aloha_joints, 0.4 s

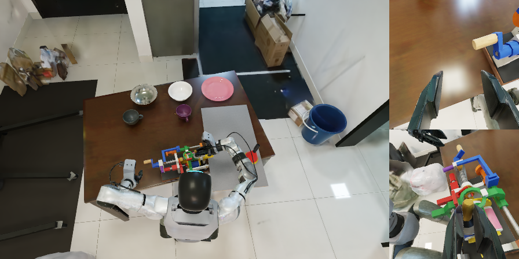R joints -73 -46 65 29 62 20 72, 307 0 191, -16 91 -37, 96 6 -27, 14. L joints 2 120 -73 -34 -94 -43 2, 204 298 149, 78 -5 -62, -6 -100 0, 49. Camera -181 -16 1235, 51 3 -86, 7 -100 0
[0.037, 2.096, -1.266, -0.602, -1.649, -0.753, 0.032, 0.61, -1.273, -0.809, 1.140, 0.507, 1.087, 0.343, 1.250, 0.17]

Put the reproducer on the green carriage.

[0.037, 2.096, -1.266, -0.602, -1.649, -0.753, 0.032, 0.62, -1.177, -0.678, 1.049, 0.518, 1.256, 0.355, 1.077, 0.00]
